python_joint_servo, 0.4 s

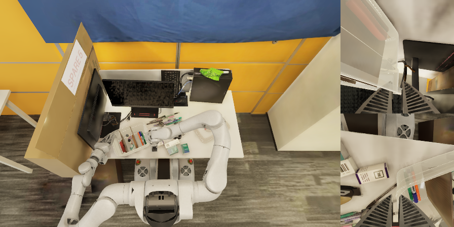R joints 15 -19 -120 -121 -21 -15 57, 429 87 122, 33 17 -93, -11 98 15, 11. L joints 138 42 -29 -121 123 -15 9, 461 369 122, 87 -23 -43, 16 97 -20, 17. Camera -130 -25 1473, 49 -2 -87, -3 -100 1
right.servo_j([0.265, -0.329, -2.088, -2.107, -0.363, -0.263, 0.992])
right.gripper.move(0.011)
left.servo_j([2.406, 0.733, -0.500, -2.118, 2.151, -0.270, 0.153])
left.gripper.move(0.017)

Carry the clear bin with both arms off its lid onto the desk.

right.servo_j([0.245, -0.321, -2.103, -2.094, -0.383, -0.268, 0.977])
right.gripper.move(0.005)
left.servo_j([2.389, 0.735, -0.476, -2.095, 2.166, -0.245, 0.159])
left.gripper.move(0.011)
